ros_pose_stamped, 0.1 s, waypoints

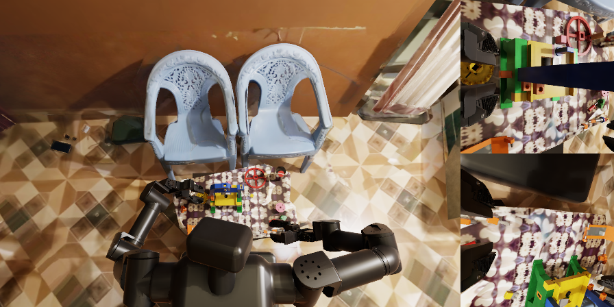R 222 -225 81, 19 64 -75, 95 7 30, 36. L 396 148 92, 2 -64 -76, -100 -3 0, 28. Camera 35 -27 1405, 43 2 -90, 2 -100 -1
right_pose: {position: {x: 0.2220, y: -0.2255, z: 0.0809}, orientation: {x: -0.600, y: -0.717, z: -0.325, w: 0.140}}
right_gripper: {position: 0.0358}
left_pose: {position: {x: 0.3960, y: 0.1484, z: 0.0924}, orientation: {x: 0.673, y: -0.655, z: 0.246, w: 0.240}}
left_gripper: {position: 0.0275}

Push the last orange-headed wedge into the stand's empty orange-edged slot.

right_pose: {position: {x: 0.2165, y: -0.2450, z: 0.0522}, orientation: {x: -0.706, y: -0.619, z: -0.268, w: 0.215}}
right_gripper: {position: 0.0360}
left_pose: {position: {x: 0.3961, y: 0.1483, z: 0.0925}, orientation: {x: 0.677, y: -0.650, z: 0.245, w: 0.241}}
left_gripper: {position: 0.0284}
